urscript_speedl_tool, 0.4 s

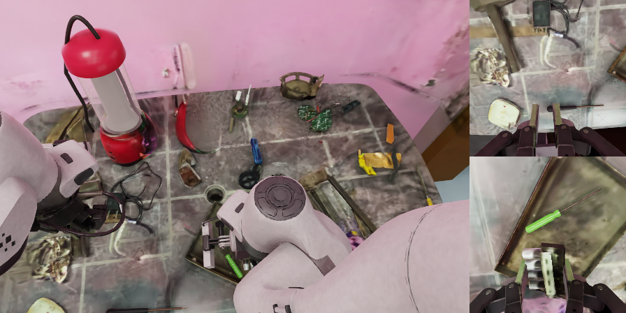R 46 782 206, -4 100 3, -12 -3 99, 47. L -284 654 221, 0 100 1, 100 0 7, 22. Camera 850, 0 86 51, 100 0 0

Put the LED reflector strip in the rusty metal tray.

speedl(in_tool([-0.004, -0.008, 0.063, 0.02, -0.02, 0.01]), a=5) # right
rq_move(236) # right
speedl(in_tool([0.000, 0.000, 0.000, 0.00, 0.00, 0.00]), a=5) # left
rq_move(195) # left
